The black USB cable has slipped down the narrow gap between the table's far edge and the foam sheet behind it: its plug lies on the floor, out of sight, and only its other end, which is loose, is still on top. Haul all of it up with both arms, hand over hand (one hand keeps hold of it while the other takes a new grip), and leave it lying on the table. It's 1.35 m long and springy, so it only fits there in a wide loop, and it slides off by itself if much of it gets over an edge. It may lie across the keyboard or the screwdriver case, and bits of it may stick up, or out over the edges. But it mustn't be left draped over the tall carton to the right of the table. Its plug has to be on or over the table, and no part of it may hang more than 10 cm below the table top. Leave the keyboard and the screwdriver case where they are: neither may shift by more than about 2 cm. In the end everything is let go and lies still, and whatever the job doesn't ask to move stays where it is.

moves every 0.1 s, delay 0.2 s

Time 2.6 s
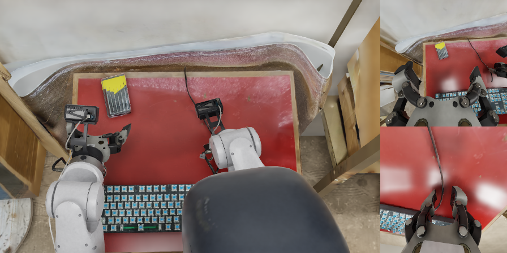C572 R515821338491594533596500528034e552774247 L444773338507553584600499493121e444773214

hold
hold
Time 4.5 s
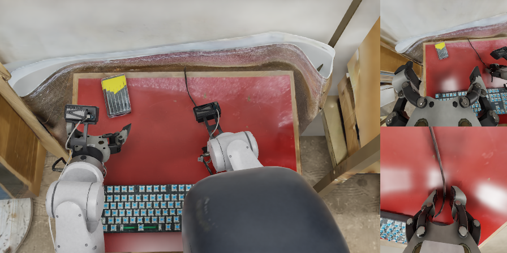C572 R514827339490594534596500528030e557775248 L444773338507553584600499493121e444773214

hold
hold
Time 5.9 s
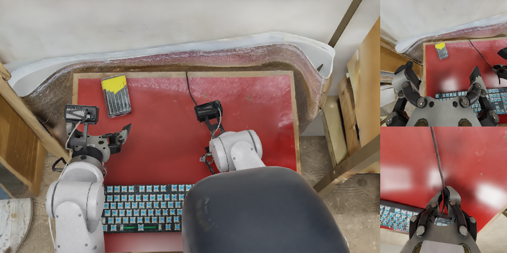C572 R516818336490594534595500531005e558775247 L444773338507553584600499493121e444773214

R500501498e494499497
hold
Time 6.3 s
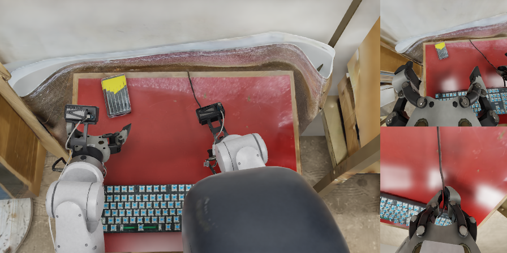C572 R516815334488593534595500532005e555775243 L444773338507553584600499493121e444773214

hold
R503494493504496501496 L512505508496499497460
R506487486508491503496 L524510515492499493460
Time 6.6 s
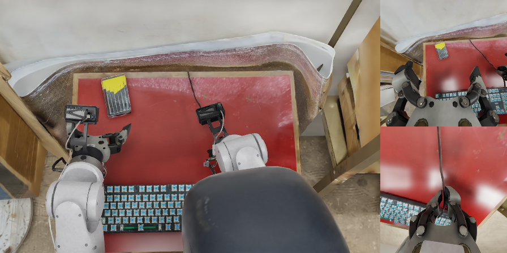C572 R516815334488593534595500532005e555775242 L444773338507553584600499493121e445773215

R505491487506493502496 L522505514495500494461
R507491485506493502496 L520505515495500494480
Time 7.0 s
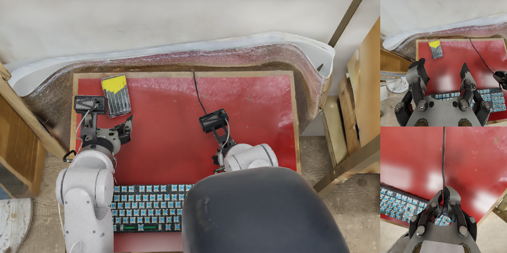C572 R518811330481589541592501540004e560777235 L451776343510560579599491495075e448774222

R508491483504492502496 L521505514494500495500
R509487476505488503496 L525509517492499493500
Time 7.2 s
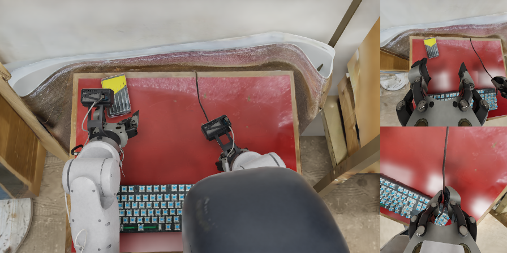C572 R519808326476587544589501546004e564778231 L455778346512564576599486496071e450774227

R510490482504492501496 L520506514495499494500
R510492482503492501496 L519505513495500495500e501496519
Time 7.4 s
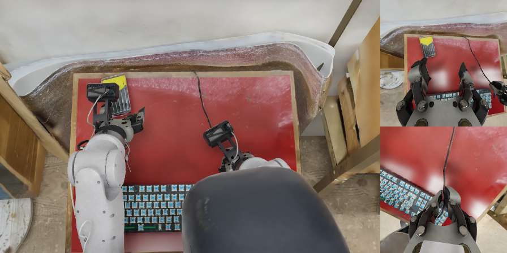C572 R520805323471584545585501552004e568778227 L459780348514567573598482498071e452773232

R509490480503490502496 L519508513493499494500e500495521
R512491481503491501496 L520506513494500495500
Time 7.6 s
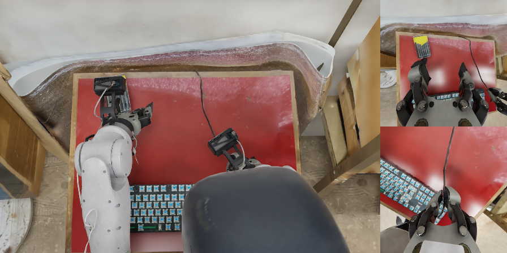C572 R521803319467583545582501557004e572778223 L464782351517569570597477499071e454772236

R507495489501495500496 L512503508497500497500
R505496491501496500496 L510502507497500497500
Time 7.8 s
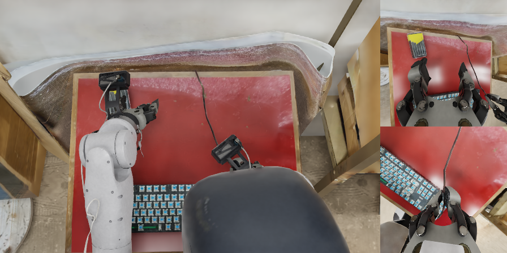C572 R523801315463581545578501563004e576777220 L467783354519572567596474501071e454771240

R504495490501495501496 L510503507497500497500
R506495490501495501496 L511502507497500497500e497497510
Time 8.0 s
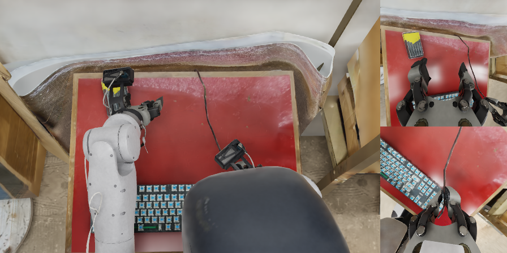C572 R524800313461581544575500566004e578777218 L469784355520573565596472502071e455771242

R505496492501496501496 L509502505498499498500e494497508
R504496494501497500496e519497498 L506502505498500499500
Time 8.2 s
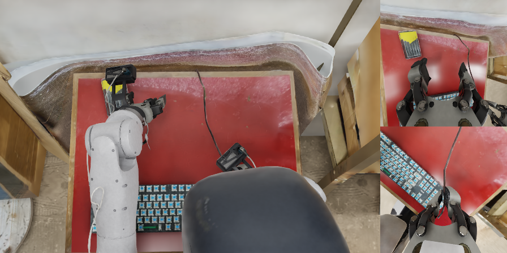C572 R525799310459581543573501568004e580776216 L472785356522574563595469503070e456770244

R503497494501498500496e520497500 L506502505
R503497495502497500496 L506501504498500498500
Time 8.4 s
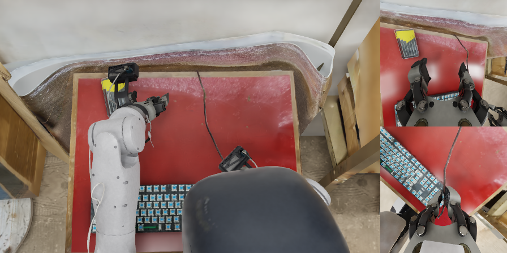C572 R526798309457580542571501570004e583776215 L473785357522575562595468504070e455769246

R502497494501496501496 L507501504498500498500
R503497495 L506501504e494498506
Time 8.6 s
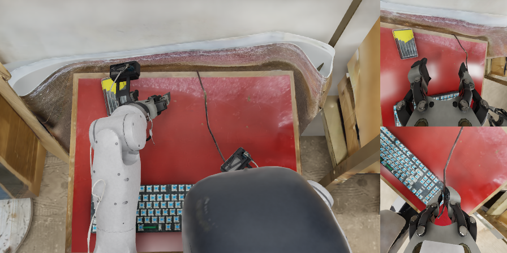C572 R527798308457580542570501571004e586775215 L474786358523575561595468504070e455769247

R502498498e511498501 L503500502e493499503
Re509499503
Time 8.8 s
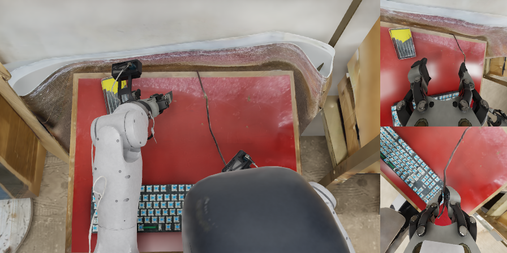C572 R527797306455579541569501573004e588775215 L475786359524576560594466505070e455769248

hold
hold
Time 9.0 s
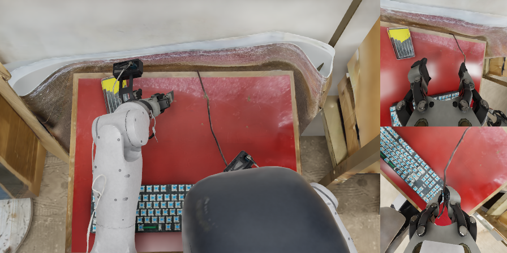C572 R527797306455579541569501573004e590774215 L476787359524576560594466505070e454768248

hold
hold
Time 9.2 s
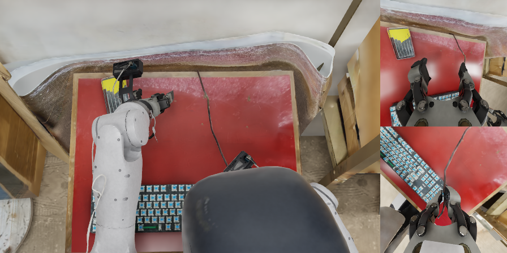C572 R528797306455579541568501573004e590774215 L476786359524576560594466504070e454768248

hold
hold
hold
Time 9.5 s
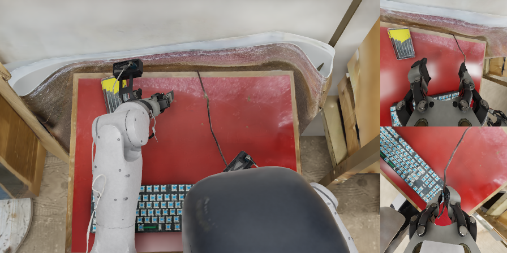C572 R527797306455579541568501573004e590774215 L476786359524576560594467504070e454768249

hold
L514506502496496497500
L527512504493492495500
L535513504493493495500
L535513504493493495500e512494511
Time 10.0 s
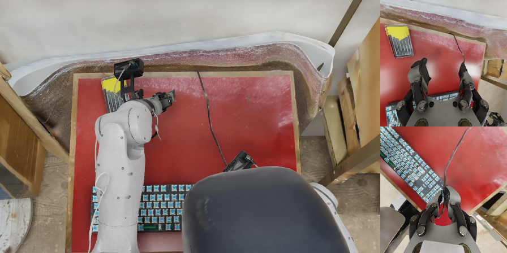C572 R527797306455579541568501573004e590774215 L479788360523578559593464510070e456768250

L535514504492492495500e509492513
L533513504493493496500
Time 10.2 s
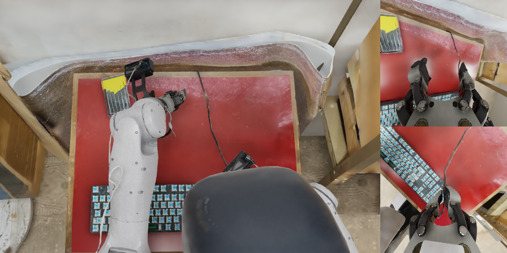C572 R527797306455579541568501573004e590774215 L486791361523580556590461518070e460767252

L532516506494494496493
L530520508494495496493
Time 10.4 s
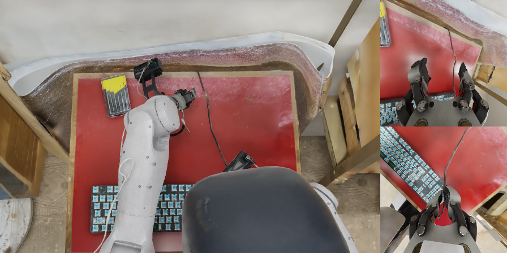C572 R527797306455579541568501573004e590774215 L492794361522582553588459526070e462765254

L529521508494494496495e512488515
L521522510496496498493e505489514
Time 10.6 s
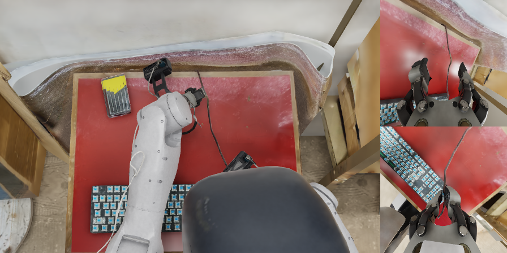C572 R527797306455579541568501573004e590774215 L498797363522583551585458531067e466763256

L513522511498500500494
L508520510
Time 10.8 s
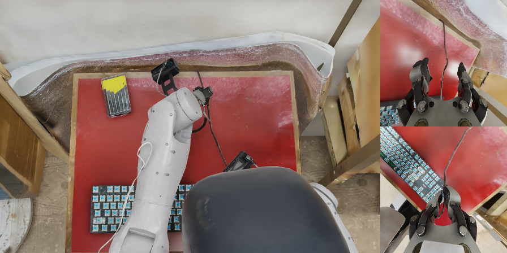C572 R527797306455579541568501573004e590774215 L503802365523584549582457537063e468761259

L507516508
L506512505
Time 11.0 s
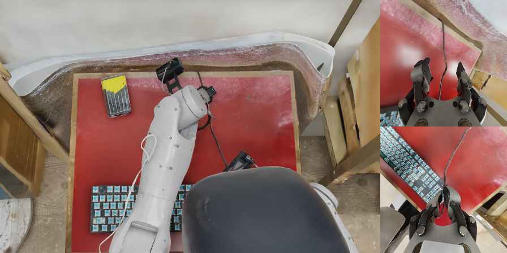C572 R527797306455579541568501573004e590774215 L505806367522585548583457537059e469759261

L505509504e495496507
L504508504e493496508
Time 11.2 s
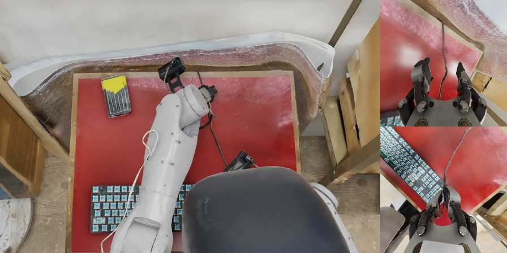C572 R527797306455579541568501573004e590774215 L506809369522585548583458537059e470758263

L500508504
L501507503
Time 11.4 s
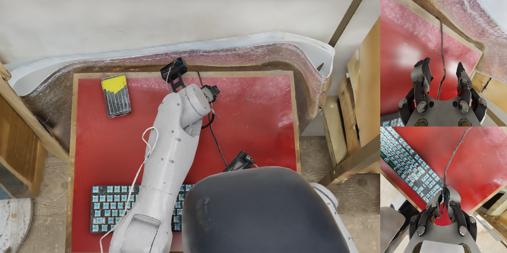C572 R527797306455579541568501573004e590774215 L508811370523585547582457537059e470757264

L502506503
L503506504
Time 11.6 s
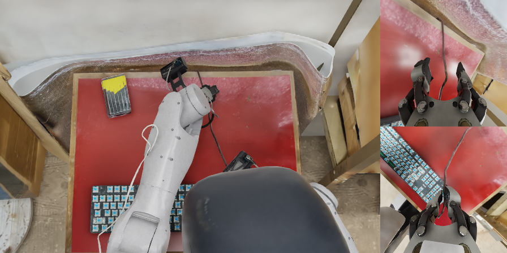C572 R527797306455579541568501573004e590774215 L507813371523585547583457537059e469756265

L503505503
L502502501500500500460e495498504
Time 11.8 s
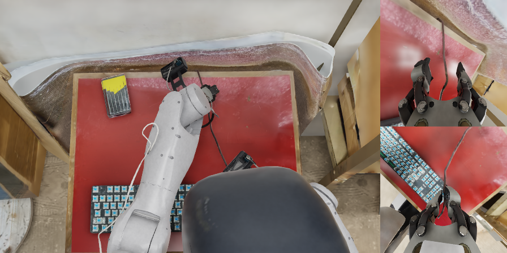C572 R527797306455579541568501573004e590774215 L508814371522585547583458537059e469755266

L502500500500500500460e494500502
L499500500500500501460
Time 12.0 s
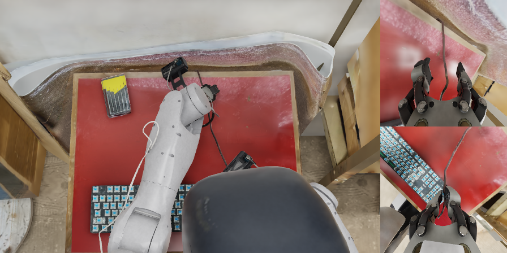C572 R527797306455579541568501573004e590774215 L508815372523585547582457537053e469755267

L500500500500500500473
L500500500500500500486
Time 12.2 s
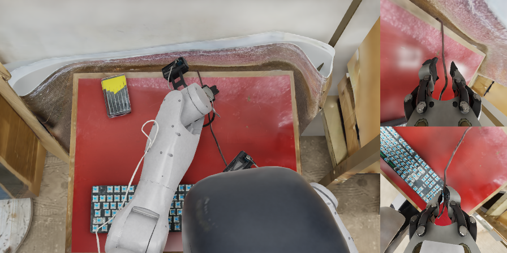C572 R527797306455579541568501573004e590774215 L508815372522585547582457537021e468755267

hold
hold
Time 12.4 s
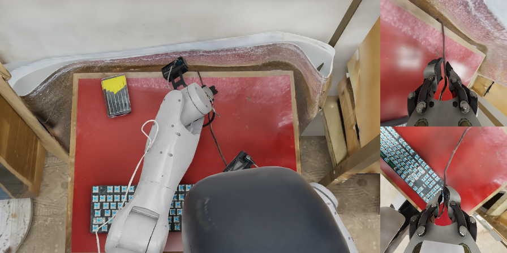C572 R527797306455579541568501573004e590774215 L508815372522585547582457537005e468755267

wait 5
R501511510500500499496 L499491498502503501496
R502522521499500498496 L497483496504505503496
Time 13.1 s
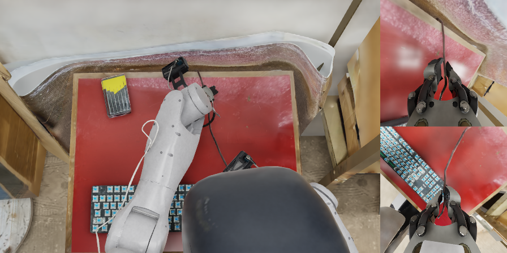C572 R527797306455579541568501573004e590774215 L508815372522585547582458537005e468755267

R504526525498501497496 L496482495505505504496
R504525527e503503523 L495478493505507504496
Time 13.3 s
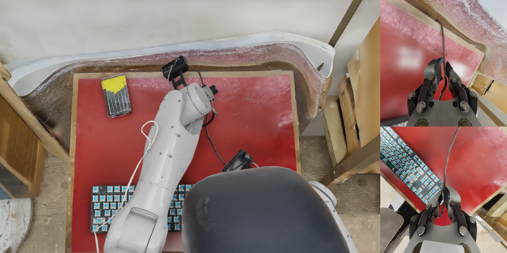C572 R527799308455579541568500573004e590775217 L508812372523584548584458534005e467756266

R504525528499502498496e504502523 L494472492506509505496
R505526525499501497496 L494470493508509506496
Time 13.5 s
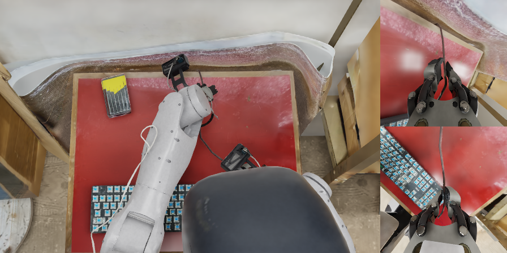C572 R527804313456580540568500573004e590776221 L507807371522583550586459530005e465758265

R502514515500501499540 L494470492508509506496
R502506505500501499540 L493468491508509506496
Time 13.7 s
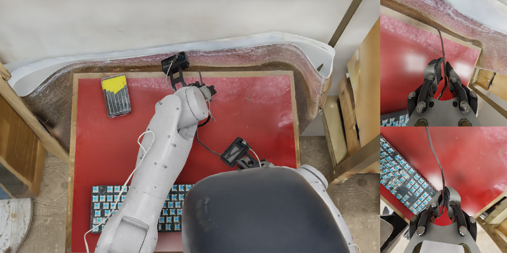C572 R528810319458581540569500573004e590776225 L506801369523582553589461522005e461759263

R501502501499500499531 L493470493507508506496
R505495503501501502517e509498501 L493470493508508505496
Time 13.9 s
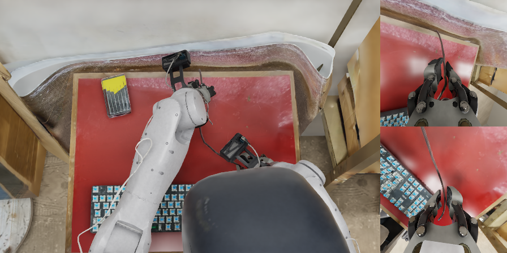C572 R528812321459581541569499572024e590776227 L505795367523580556592464514005e457760262

R510487507504503504508e513496497 L491467493509508504496
R516484508505504503500 L489465492509508504496
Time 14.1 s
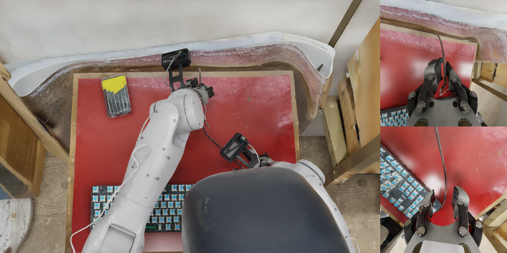C572 R528811321458581540569500572044e591776227 L504789366523578558594467507004e453761261

R511491504502502502500 L493480495505505503496
R508492505503502502506 L492480495505504502496e482497501
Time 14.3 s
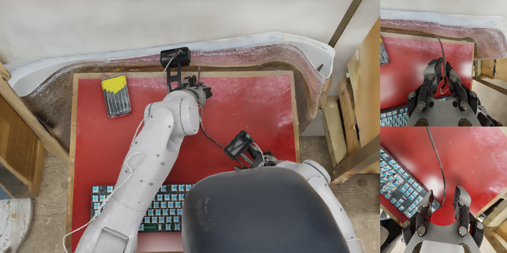C572 R530808323456579544570499571050e593776227 L502782364525575562595469499004e450761261

R508490508504503503506 L489472493507506503496e477497500
R510487509504503504500 L485463494509507503496
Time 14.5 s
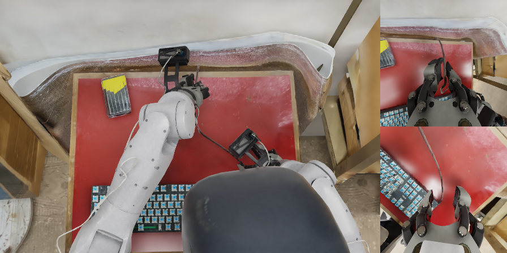C572 R532806324456577546571499570051e594775226 L501778363526573563595471495004e446761260

R508492506503502503500 L491476496506504501496
R504494509503502503500 L489477496506503500496
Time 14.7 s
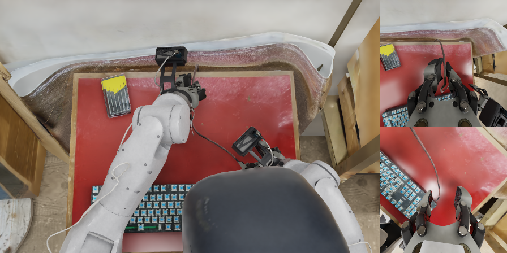C572 R533804325454574549573499569055e595775225 L499772361528570566596473489004e442761260

R501493512504502503500 L487472493507505500496
R501492515505502504500 L483467493508505501496e474495496
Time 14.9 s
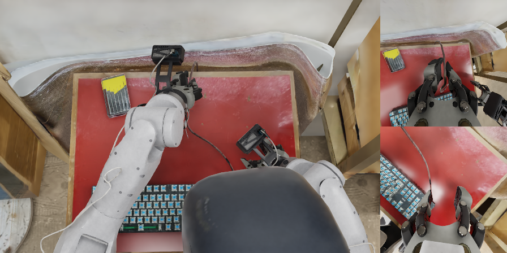C572 R534802327453572551573499568055e595775225 L497767361529567568595474485004e439761260

R502495510503501503500 L488479496506503501496e479494499
R500497510503501503506 L488477496507503500496
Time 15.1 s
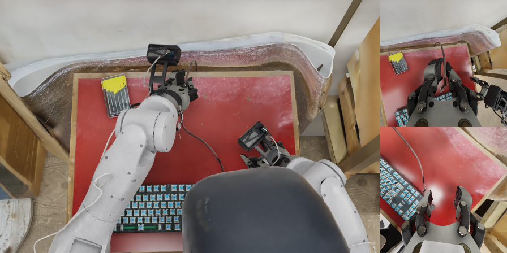C572 R534800329452569554574499567055e595775225 L494761359532564570595475480004e436760259

R497496515504501504506 L487472493507505500496
R496496517504501504500 L483466493509505500496
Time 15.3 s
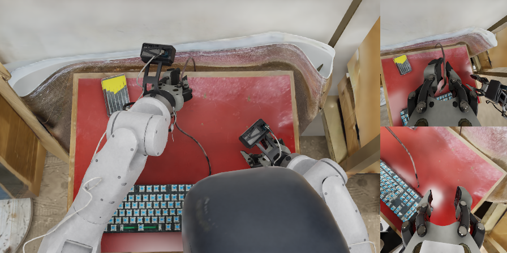C572 R533798331450566556574499567056e595775225 L492756358534561572594476476004e431759258

R498497512503501503500 L488478496506502500496
R497497512503501503500 L488479496506502500496e482493496
